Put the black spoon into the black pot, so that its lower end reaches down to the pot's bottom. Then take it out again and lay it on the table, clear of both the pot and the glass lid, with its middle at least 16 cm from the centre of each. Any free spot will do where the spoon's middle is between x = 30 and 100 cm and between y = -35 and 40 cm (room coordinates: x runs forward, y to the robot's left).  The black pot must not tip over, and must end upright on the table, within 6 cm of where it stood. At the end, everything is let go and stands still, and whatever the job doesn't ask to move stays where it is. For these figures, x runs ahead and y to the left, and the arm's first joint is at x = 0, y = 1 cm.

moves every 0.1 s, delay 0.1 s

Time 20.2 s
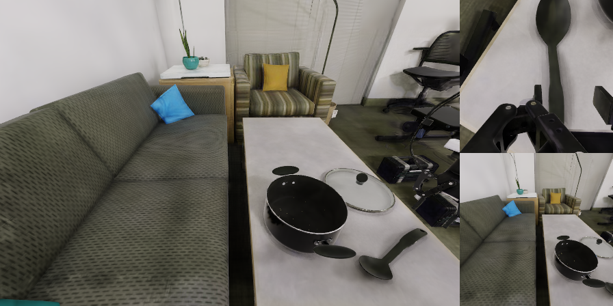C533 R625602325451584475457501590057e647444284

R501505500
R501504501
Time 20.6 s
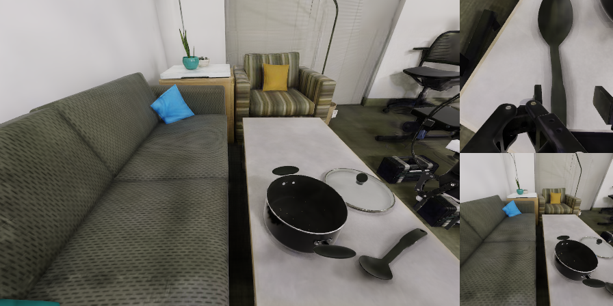C533 R625602325451584476456501590057e647444283

R500504502
R500504502
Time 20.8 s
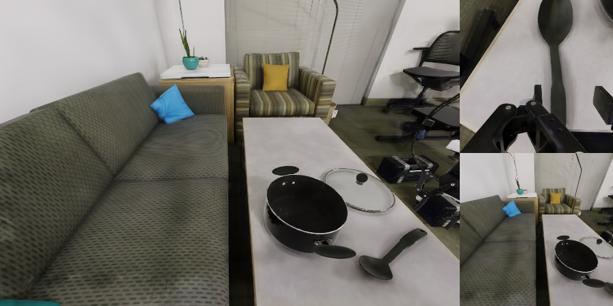C533 R625602325451584476456501590057e647444283

R500504502
R500503502
R500503502
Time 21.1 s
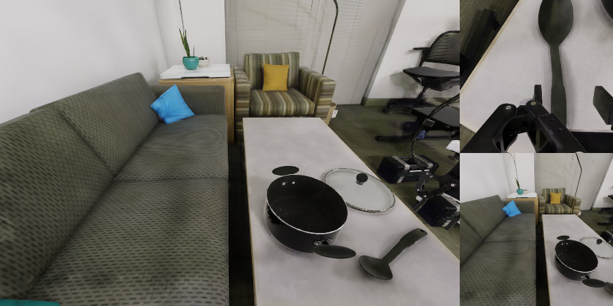C533 R625603325451584476456501590057e647444283

R500502503
R500502503
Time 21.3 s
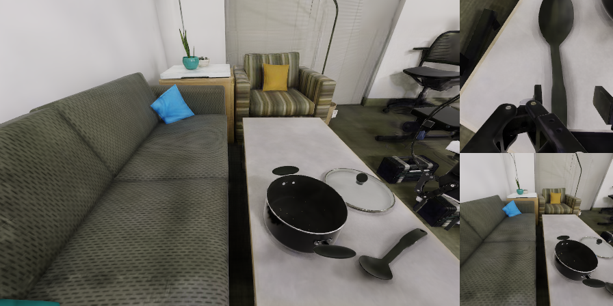C533 R625603325451584476456501590057e647444284

R500501502
hold
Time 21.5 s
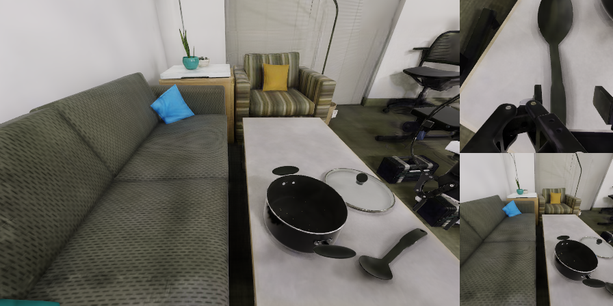C533 R625603325451584476456500590057e647445284

hold
hold
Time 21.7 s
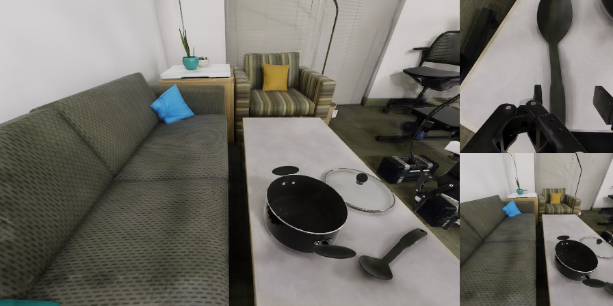C533 R625603325451584476456500590057e647445284

hold
hold
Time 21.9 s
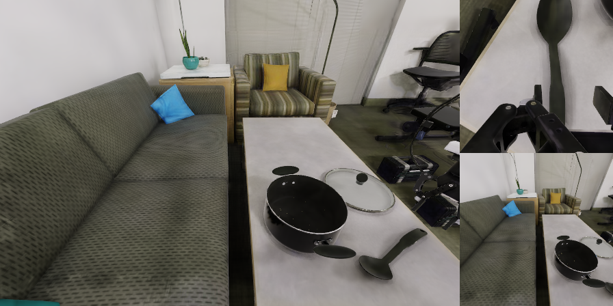C533 R625603325451584476456500590057e647445284

hold
hold
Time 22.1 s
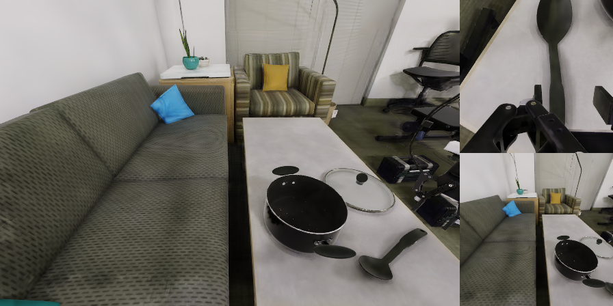C533 R625603325451584476456500590057e646445284

hold
hold
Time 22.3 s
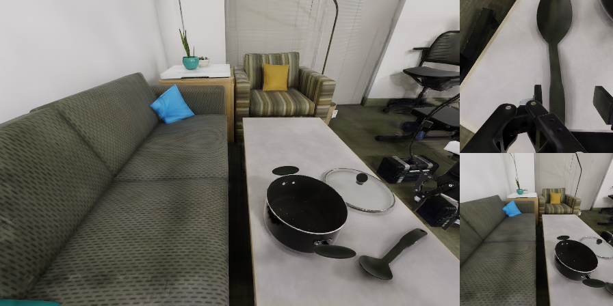C533 R625603325451584476456500590057e646445284

hold
hold
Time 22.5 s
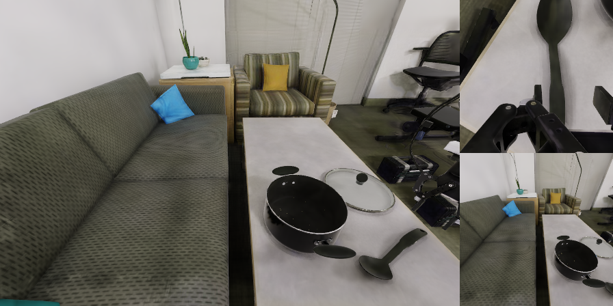C533 R625603325451584476456500590057e646445284

hold
hold
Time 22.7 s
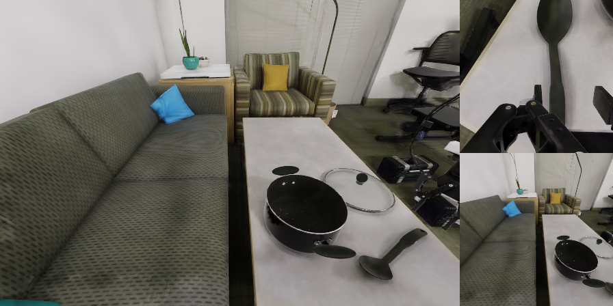C533 R625604325452584476456500590057e647445284

hold
hold
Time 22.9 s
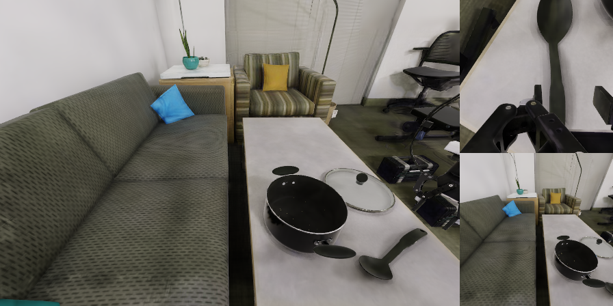C533 R625604325452584476456500590057e647445284

done
